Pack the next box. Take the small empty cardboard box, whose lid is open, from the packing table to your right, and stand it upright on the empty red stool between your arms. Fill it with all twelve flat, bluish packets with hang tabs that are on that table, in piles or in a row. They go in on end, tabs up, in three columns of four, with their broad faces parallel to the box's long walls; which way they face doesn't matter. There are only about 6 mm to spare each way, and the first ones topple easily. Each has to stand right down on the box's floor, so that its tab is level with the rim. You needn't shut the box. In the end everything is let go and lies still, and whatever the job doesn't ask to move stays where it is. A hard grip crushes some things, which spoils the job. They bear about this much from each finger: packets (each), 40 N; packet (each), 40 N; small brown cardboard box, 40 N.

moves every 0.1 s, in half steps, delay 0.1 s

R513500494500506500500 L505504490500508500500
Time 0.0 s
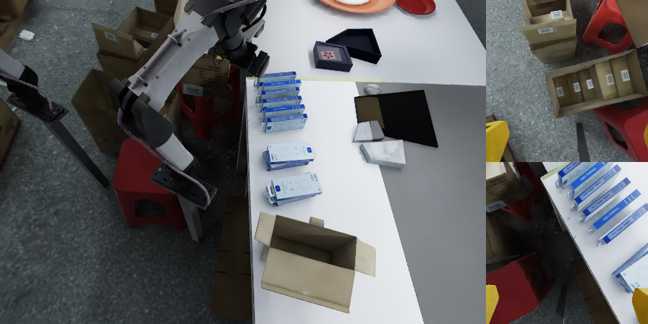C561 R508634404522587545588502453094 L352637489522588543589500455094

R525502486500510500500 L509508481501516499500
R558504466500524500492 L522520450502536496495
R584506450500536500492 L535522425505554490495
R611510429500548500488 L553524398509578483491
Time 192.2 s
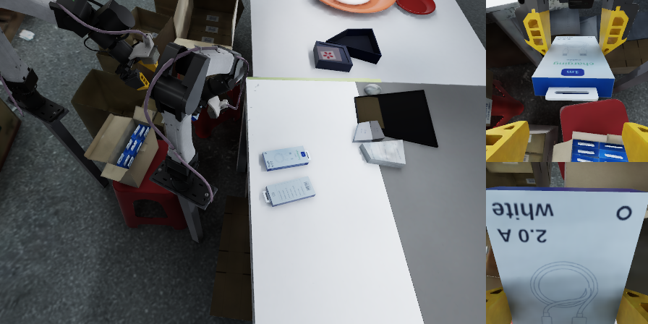C561 R463685412427567514481501402066 L442666414562578490483501401064

L513474502496502493500
L511474503496502493500
L507480502497502494500
L504486502
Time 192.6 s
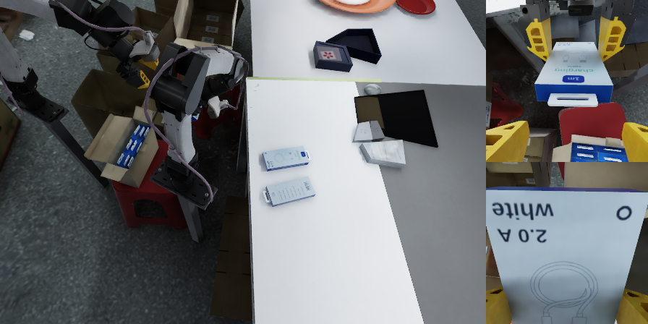C561 R463685412427567514481501402066 L443664415563577489483500401064

L503490500
L501492501
L501496501
hold
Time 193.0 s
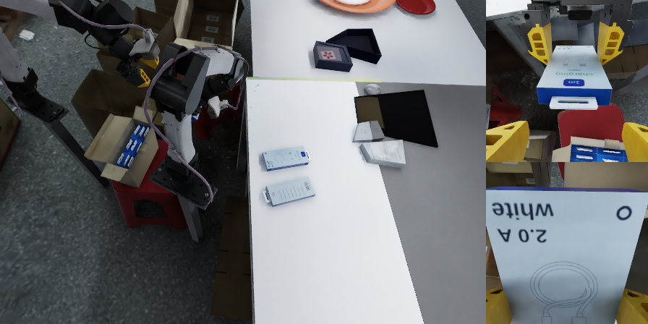C561 R463685412427567514481501402066 L444663415564576488482499402064

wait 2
L504504499500500497500
L508510500499502496500
L516530496499502496500
L519552494497502500500
L510570493497502508500
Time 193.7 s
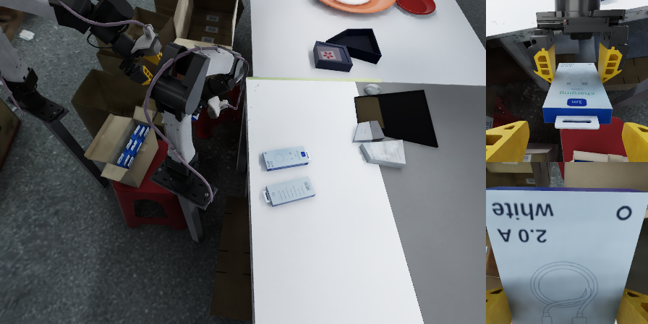C561 R463685412427567514481501402066 L448659415571570488482501402064

L502580493498502515500
L493562495499502514500
L489546497499500511500
L486540497499500511500
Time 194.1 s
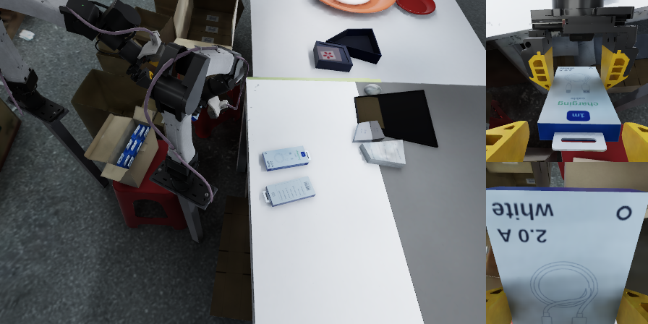C561 R463685412427567514481501402066 L451664414570570487481500402064

L486540497499500511500
L486540497499500511500
L486540497499500511500
L489536497500500508495
L492524497500500506495
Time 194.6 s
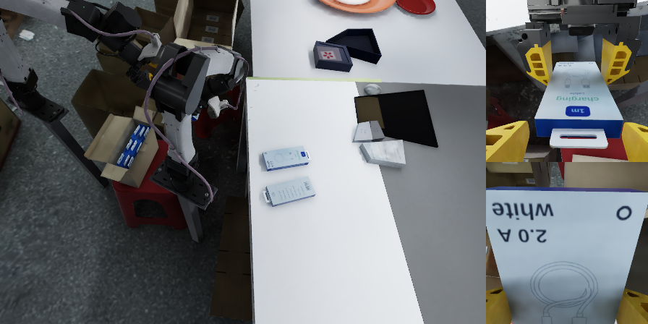C561 R463685412427567514481501402066 L450667414568572487481500402064

L497512497500500503490
L501502499500500500490
L501500499500500500490
L500500500500500500490
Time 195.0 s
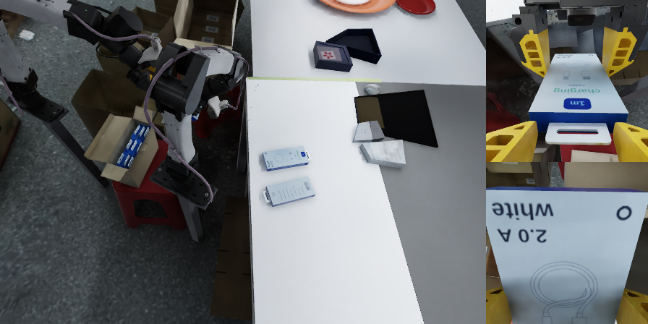C561 R463685412427567514481501402066 L449669414567573487481499402051

L500498500500500500490
L500498500500500500490
L501498501500498500492
L501498504501498499493
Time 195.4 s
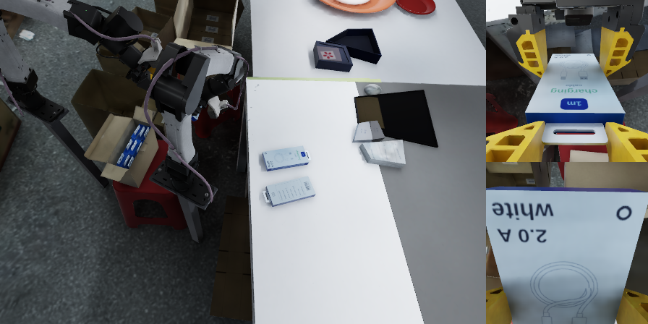C561 R463685412428567514481501402066 L449669414566573485480498402040

L501498504501498499495
L500498503500498500495
L501498501500498500505
hold
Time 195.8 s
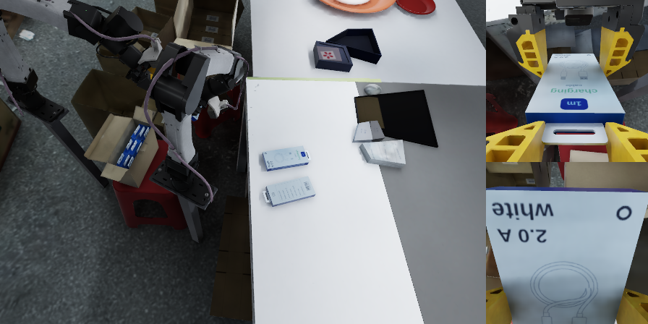C561 R463685412428567514481501402066 L449669414566573485480498402040

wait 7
R500502500500498500521
R500502500500498500521
R500500500500500500512
L500496497
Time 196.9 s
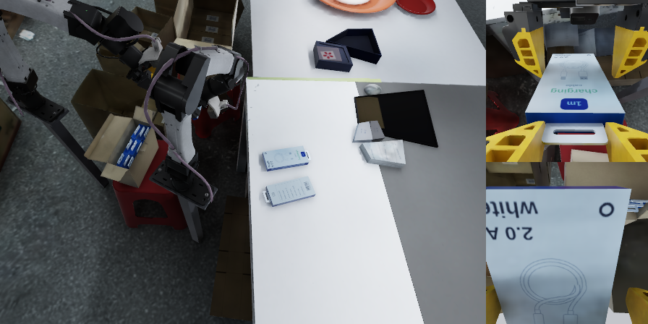C561 R463685412428568514482501402085 L449670415566574488483499401040

L500496494
L500496494
L500496494
L500496494
R510490499 L489498488501506504500
R521480497 L480500481502506509500
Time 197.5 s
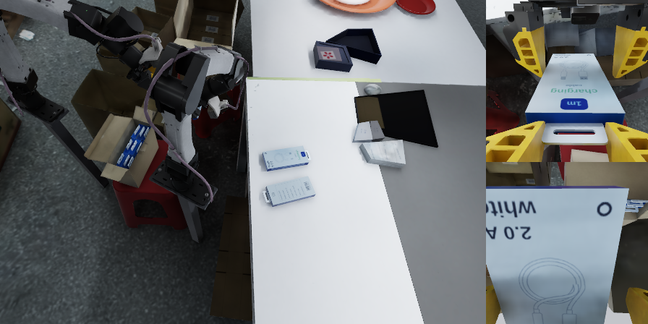C561 R463685411427567514482500402086 L449670415566574488483499401040

R562474500508496490500 L454502464506504522500
R606474512519492480500 L435498443510506529500
R647496512529484460500 L420494433513504535500
R670518508535476446500 L412488434514502536500
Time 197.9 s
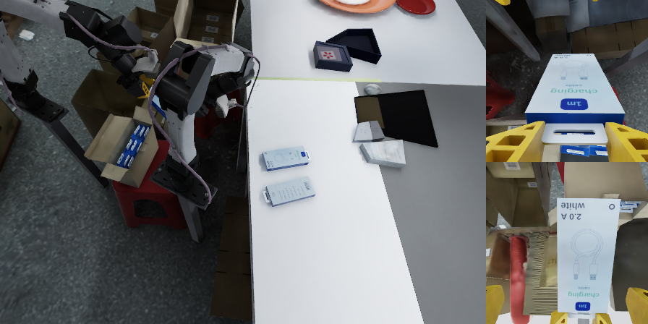C561 R473682411430570515481502402086 L438675408549586487478497402040

R680528490528468439500 L412486437515498538500
R685530477524466435500 L412490437517496536500
R687526462517464436500 L414498435517496539500
R685522448509464438500 L411512435518496543500
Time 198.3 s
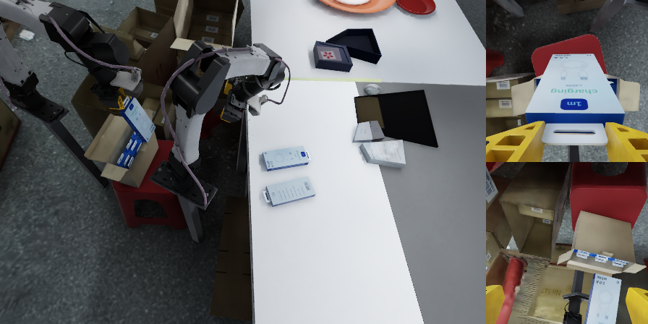C561 R497685410447582520490518402086 L422674396526596491474498404040

R683518433501462439500 L421528443515494540500
R678514422496462442500 L429540449515494535500
R671508406488464446500 L452554468510492523500
R668504396483464448500 L470564482506492513500
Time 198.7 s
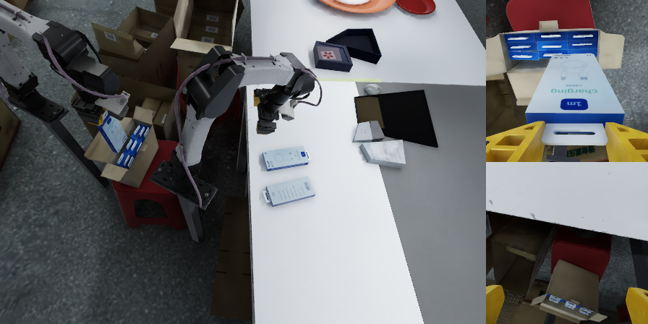C561 R525688400470594518509522403086 L407678385501600498472499404040

R648500395478468455500 L479562498505492509500
R631496397476470462500 L477560505507496507500
R597494420479476471500 L483540505505498506500
R573494441483480478500 L483526505505498506500
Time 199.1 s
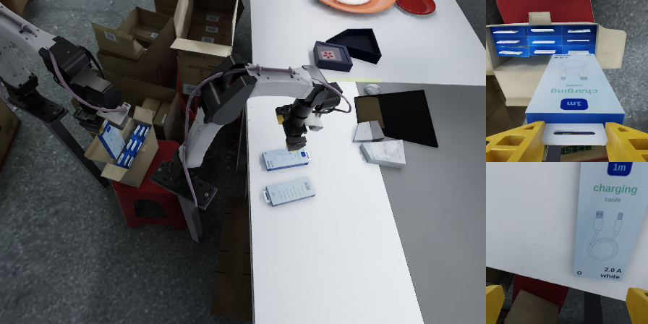C561 R549689383491599507525509404086 L405687383497600500474499404040

R547494468489486485500 L486518505505498506500
R533494486493490490500 L486516505504498504500
R526492493498494491500 L486516505504498504500
R523492495499498493500 L486516505504498504500
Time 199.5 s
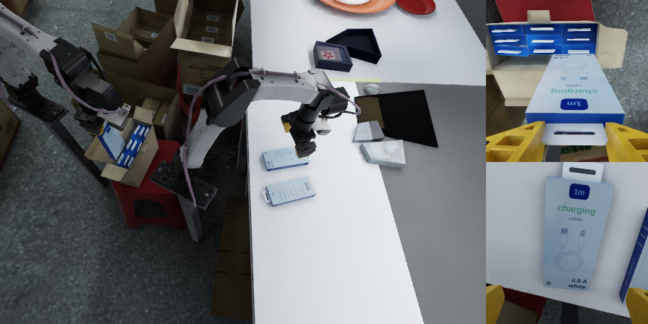C561 R554690377495600502532503405086 L405687383497600500474500403040

R521492497499498493500 L490512504
R523492498499500493500 L496506501
R517494498500500494500
R511498498
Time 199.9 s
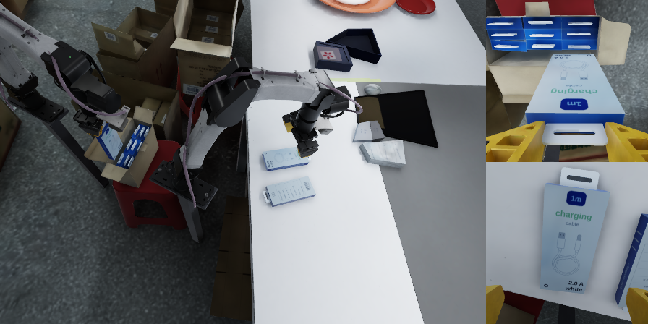C561 R556689377498600501533502406086 L403689383495600501475500403040

R504500499
hold
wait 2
R493510498499502501500 L499508501500502500500
R483520496498502504500 L497514500
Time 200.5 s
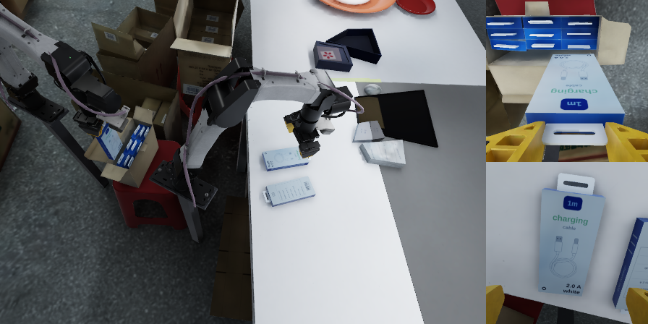C561 R557689377499600501533502406086 L403689383495600501475500403040

R458548490495506510500 L496518501501504501500
R430574483494510517500 L497520500
R426582481495514515500 L497520500
R440574484497516508500 L497520503
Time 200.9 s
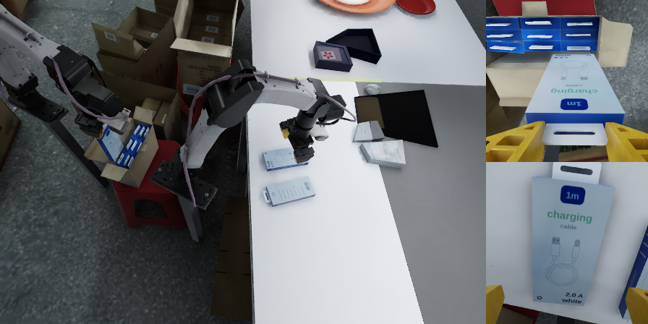C561 R553698376495600500532501405086 L402692383495600501475500403040

R464556493499516501500 L497518503
R477544499499514499500 L499518501
R487534501500510497500 L499512501
R486534499500508500500 L499506501
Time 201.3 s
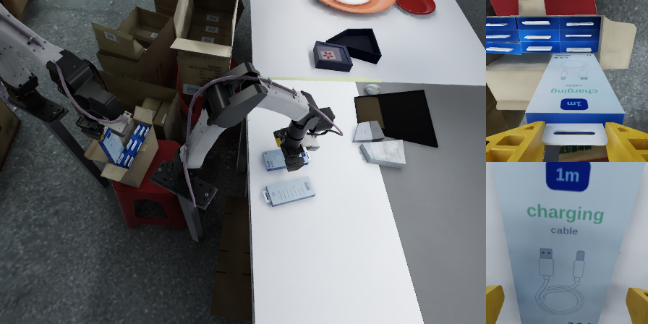C561 R550708375495600500527501404086 L402695383495600501474500403040

R489526499500508500500
R493520501501508499500
R487516501500506503500
R479516498498506507500
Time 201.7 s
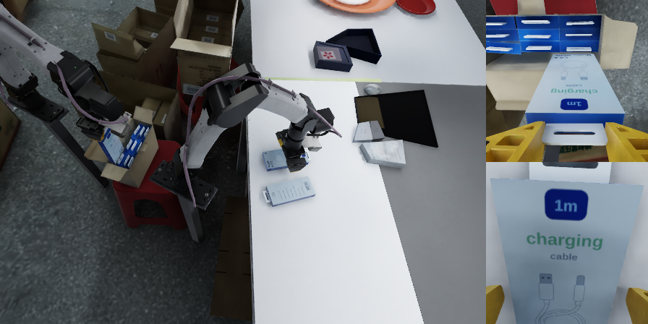C561 R553710376501600502525501403086 L402696383494600502474500403040

R476516497498504507500
R476514497498504507500
R476512497498504507500
R476512497498504507500
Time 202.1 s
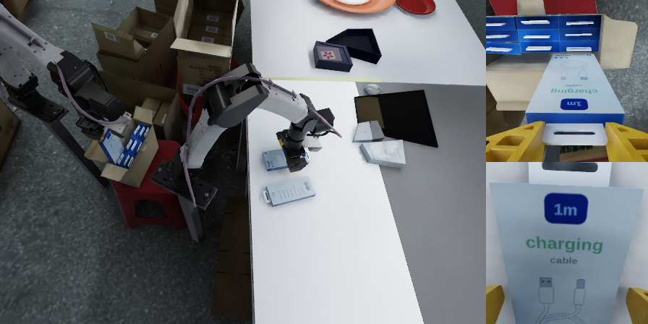C561 R553711376502600502525501403086 L402696383494600502474500404040

R479510498500504506500
R487506498
R493502501
hold
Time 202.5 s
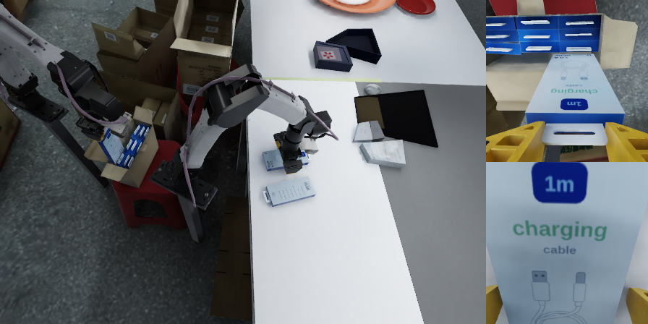C561 R551713375499600501523501403086 L402696383494600502473500404040

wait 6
R501496499
R501496499
hold
R501496501 L497504503
R501496501 L494506503500500503500
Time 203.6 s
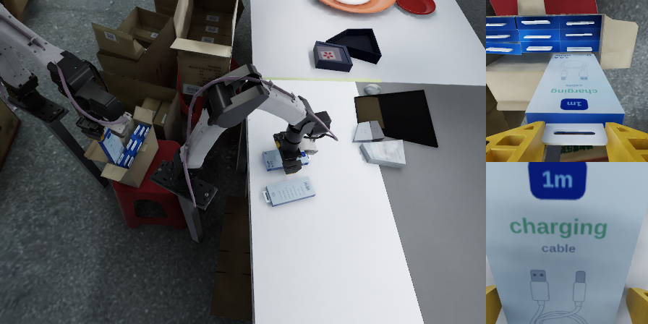C561 R550713375498600501522501403086 L402696383494600502473500404040

R503496500 L491508502
R503496500 L493510501
R503496500 L493512501
R501496501 L491512502
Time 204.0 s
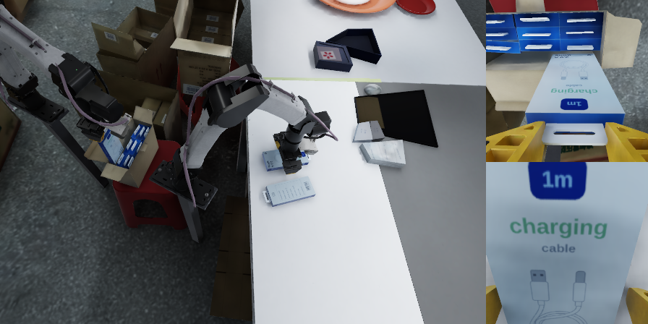C561 R550713375498600501522501403086 L401698383494600502473501404040

R501496501 L493512501
R503496500 L493512501
R503496500 L494506500
R501496501 L496502498
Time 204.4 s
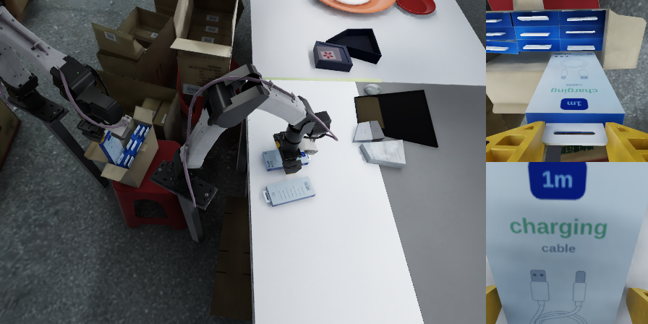C561 R550713375498600501522501403086 L401700384494600502473501404040

L496498498
L496498498
L496498498
L496498498
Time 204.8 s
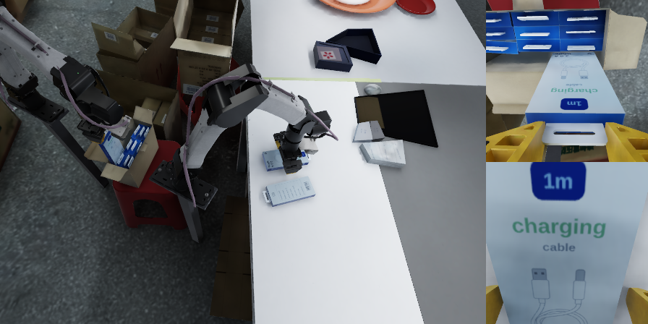C561 R551712375499600501522501403086 L400700384494600502473501404040

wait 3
R500500500500500500495 L497508500
R500500500500500500495 L499516499
R500500500500500500490 L500536500
R500500500500500500490 L503552497
R500500500500500500490 L500570497
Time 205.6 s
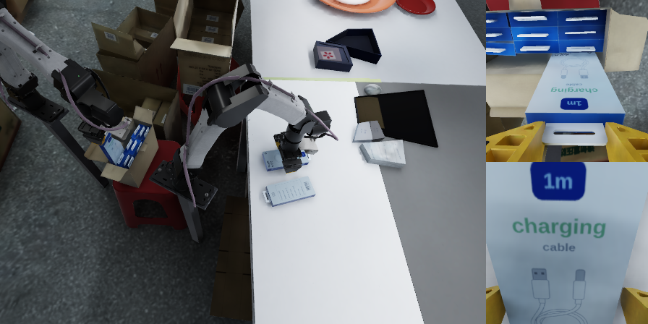C561 R551712375499600501522501403076 L400704384494600502473501404040

R500500500500500500490 L497576497
R500488500500500500490 L494578497
R500474500499500501493 L494578497
R500436503500496500495 L494572497500498503500
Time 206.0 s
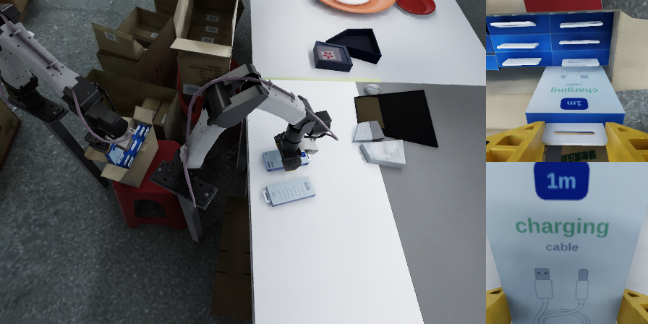C561 R550712375498600501522501403066 L400717383494600502472501404040

R505400509502494496495 L496568498496496504500
R489402545513462496505 L497560500491496505500
R464424579521432500500 L499554501488496505500
R427462601528404510500 L499542501490496504500
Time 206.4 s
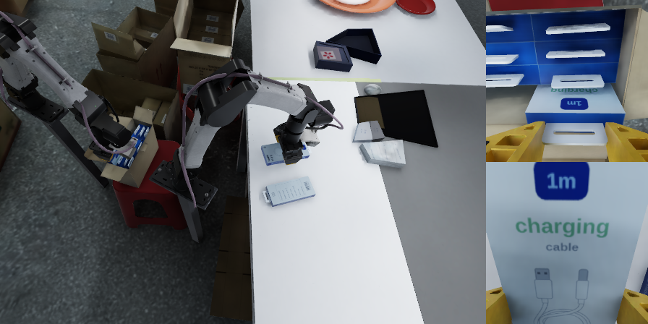C561 R547699377496600501530502405066 L399728382493600501471499404040

R410484606533392516500 L499532501491498505500
R398492599537388517500 L499518499493498504500
R384496590539386519500 L499510499493498504500
R373494581542384519500 L500506497493498504500
